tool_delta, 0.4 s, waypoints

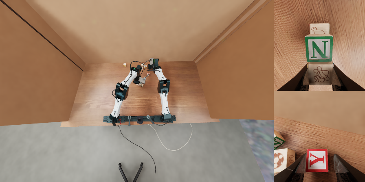R 185 881 665, -21 68 70, 96 1 28, 45. L 25 852 391, 19 98 -6, -29 0 -96, 31. Camera 906, 1 95 32, 100 -1 0

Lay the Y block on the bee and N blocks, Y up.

R500500500500500500471 L500499501500500500531
